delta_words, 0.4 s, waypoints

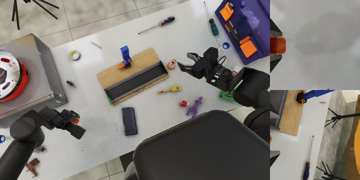R 237 704 283, -57 54 62, 74 0 68, 59. L -319 826 -3, 4 100 -3, -53 0 -85, 34. Camera 893, 0 98 19, 100 0 0

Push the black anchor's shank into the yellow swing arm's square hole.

R open 1 L right 79 down 1 near 9 ccw 25 tipright 1 close 34
